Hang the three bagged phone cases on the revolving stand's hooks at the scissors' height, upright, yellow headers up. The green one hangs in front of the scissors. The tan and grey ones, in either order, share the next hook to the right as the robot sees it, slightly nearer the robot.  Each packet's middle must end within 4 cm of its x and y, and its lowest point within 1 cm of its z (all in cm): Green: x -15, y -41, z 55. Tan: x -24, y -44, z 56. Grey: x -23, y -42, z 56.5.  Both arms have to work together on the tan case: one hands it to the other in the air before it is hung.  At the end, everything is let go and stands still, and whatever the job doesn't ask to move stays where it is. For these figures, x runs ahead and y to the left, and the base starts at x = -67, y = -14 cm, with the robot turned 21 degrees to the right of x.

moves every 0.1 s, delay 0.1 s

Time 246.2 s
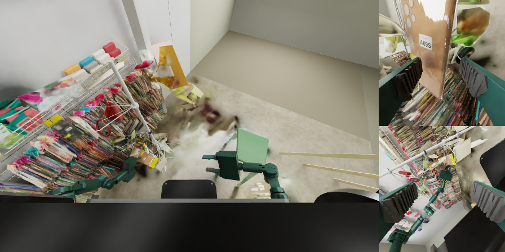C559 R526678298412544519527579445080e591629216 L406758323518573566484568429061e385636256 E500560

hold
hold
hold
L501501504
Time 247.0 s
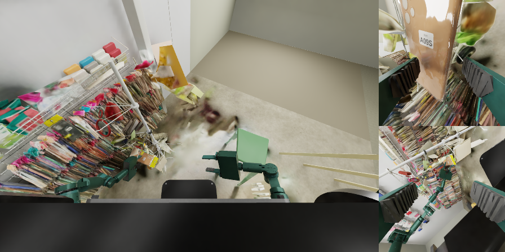C559 R526678298412544519527579445080e591629216 L405759326517574566485568428065e390636259 E500560

L501500503501501501491
L501500501500501500495
hold
hold
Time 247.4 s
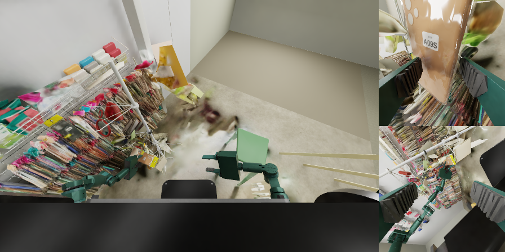C559 R526678298412544519527579445080e591629216 L406759327517573566484568429057e395636261 E500560

hold
L500501499500500500492
L499501500500500500492
L500501500500499500495
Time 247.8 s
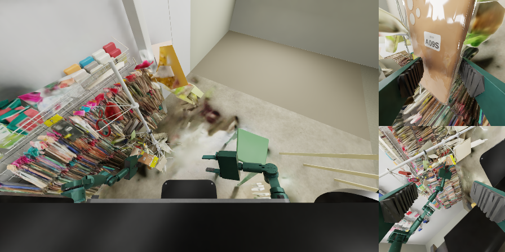C559 R526678298412544519527579445080e591629216 L406759328517573566484569429052e394636261 E500560

hold
hold
hold
L499501497
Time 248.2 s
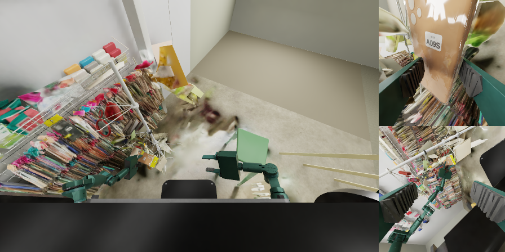C559 R526678298412544519527579445080e591629216 L407758328517572567485569429050e395636262 E500560

L498502494
L497502492
L497502492
L497502492
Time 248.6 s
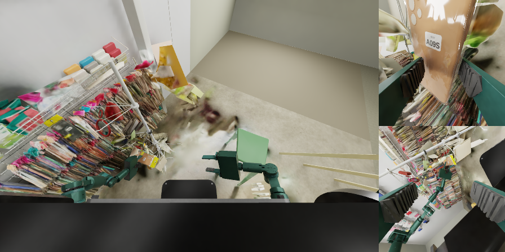C559 R526678298412544519527579445080e591629216 L406759326517572567486569429050e394636260 E500560

L498502493
L498502493
L498502494
L498502494e502501499
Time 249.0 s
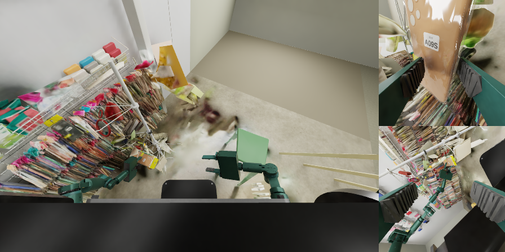C559 R526678298412544519527579445080e591629216 L406759324517572567486569429050e392636258 E500560

L498502494e502501499
L498502495
L499501497
L499501498
